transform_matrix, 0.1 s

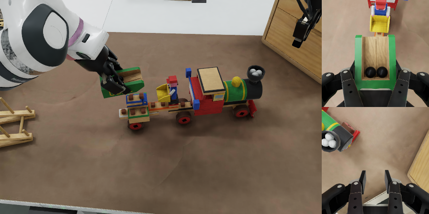R 598 -318 252, 0 0 -100, 80 -60 1, 37. L 462 162 196, 18 -42 -89, -95 -31 -4, 63. Camera -7 -2 703, 61 9 -79, 9 -100 -4
right matrix: 0.602 0.799 0.005 0.598 0.799 -0.602 -0.005 -0.318 -0.001 0.007 -1.000 0.252; gripper: 0.037
left matrix: 0.261 -0.949 0.178 0.462 -0.850 -0.313 -0.425 0.162 0.459 -0.040 -0.888 0.196; gripper: 0.063

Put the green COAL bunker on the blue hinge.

right matrix: 0.602 0.798 0.005 0.599 0.798 -0.602 -0.004 -0.318 0.000 0.006 -1.000 0.253
left matrix: 0.175 -0.979 0.102 0.468 -0.862 -0.203 -0.464 0.139 0.475 -0.007 -0.880 0.188; gripper: 0.023
